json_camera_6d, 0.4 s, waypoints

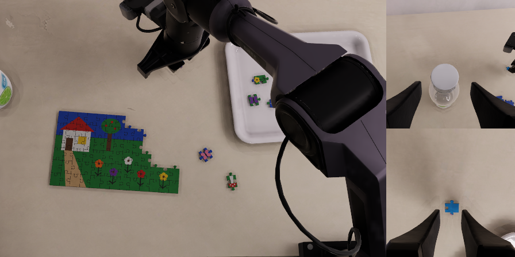R -24 -117 876, -9 28 96, 74 -62 25, 28. L -308 -98 627, 9 -52 85, 98 21 3, 69. Camera 836, 9 -27 -96
{"right": {"position": [-0.024, -0.117, 0.876], "rotation": [-0.663, -0.733, 0.152, 0.743, -0.620, 0.250], "gripper": 0.028}, "left": {"position": [-0.308, -0.098, 0.627], "rotation": [0.193, -0.826, -0.530, 0.977, 0.211, 0.027], "gripper": 0.069}}

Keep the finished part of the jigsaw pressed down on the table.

{"right": {"position": [-0.023, -0.118, 0.875], "rotation": [-0.663, -0.733, 0.152, 0.744, -0.620, 0.249], "gripper": 0.027}, "left": {"position": [-0.264, -0.062, 0.616], "rotation": [0.326, -0.807, -0.493, 0.913, 0.404, -0.057], "gripper": 0.028}}
